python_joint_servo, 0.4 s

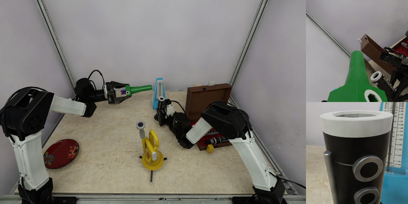R joints 43 136 63 75 15 1, 451 -37 87, 88 47 3, 47 -88 -4, 33. L joints -16 112 62 64 66 29, 403 128 250, 13 -99 11, -72 -17 -67, 50. Camera -170 7 659, 77 0 -64, 0 -100 0
right.servo_j([0.751, 2.375, 1.105, 1.306, 0.259, 0.022])
right.gripper.move(0.033)
left.servo_j([-0.274, 1.948, 1.089, 1.121, 1.150, 0.499])
left.gripper.move(0.050)

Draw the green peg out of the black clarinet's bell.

right.servo_j([0.756, 2.397, 1.101, 1.316, 0.241, 0.005])
right.gripper.move(0.000)
left.servo_j([-0.273, 1.953, 1.089, 1.122, 1.150, 0.496])
left.gripper.move(0.045)
